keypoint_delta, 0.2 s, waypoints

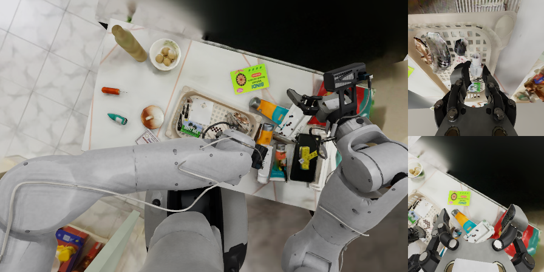R 274 530 104, -26 58 77, 95 1 31, 121. L 58 673 -73, 1 100 0, -39 0 -92, 24. Camera 705, 0 100 -7, 100 0 0

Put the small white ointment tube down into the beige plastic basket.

L500507499509500522491500478
